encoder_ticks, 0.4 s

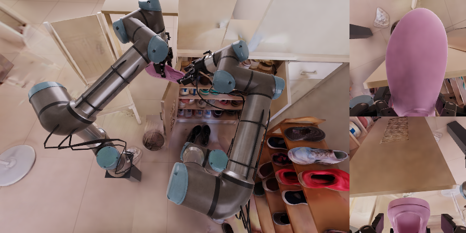R joints 71 -121 100 -74 -45 -83, 354 -83 288, 27 65 -71, -92 39 1, 87. L joints 41 -89 68 -74 -101 66, 388 -8 282, -9 -19 -98, 91 -42 0, 70. Camera -199 -47 860, 48 -1 -87, 2 -100 2
2861,677,3187,1207,1535,1099,87,2519,1030,2826,1208,900,2798,70

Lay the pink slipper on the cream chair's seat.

2504,634,3064,1564,1480,849,88,2710,1035,2870,1212,886,3049,29
